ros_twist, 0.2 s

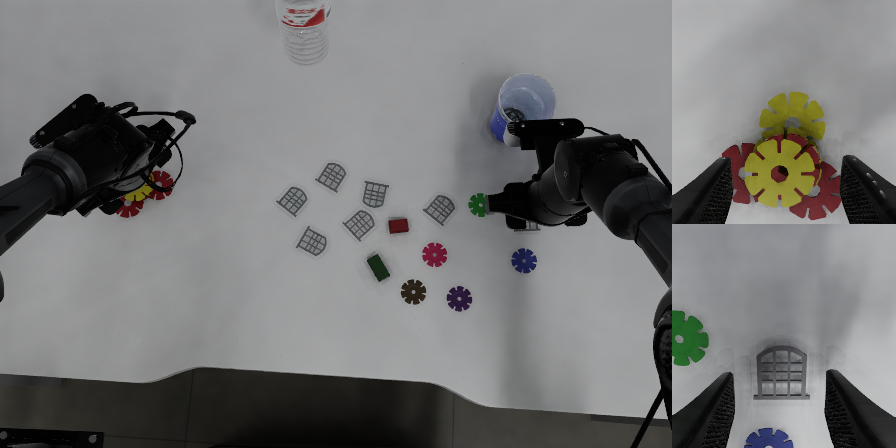R 348 -254 29, 6 1 -100, 12 -99 0, 45. L 361 257 41, 16 20 -97, 77 -63 -1, 57. Camera 104 -22 874, 24 2 -97, 7 -100 0

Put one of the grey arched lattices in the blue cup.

right_twist: {linear: {x: -0.002, y: -0.002, z: -0.061}, angular: {x: 0.00, y: 0.00, z: 0.00}}
right_gripper: {position: 0.044}
left_twist: {linear: {x: -0.063, y: 0.024, z: 0.135}, angular: {x: -0.02, y: -0.02, z: -0.35}}
left_gripper: {position: 0.057}
